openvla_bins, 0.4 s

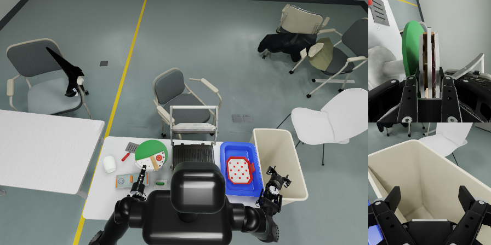R 636 320 1332, 58 -32 75, 75 56 -34, 87. L -256 292 1296, 13 -73 68, 28 -63 -72, 29. Camera 1423, 2 -55 -84

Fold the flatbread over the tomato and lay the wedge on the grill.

128 128 128 128 128 128 255 127 127 127 125 126 137 0
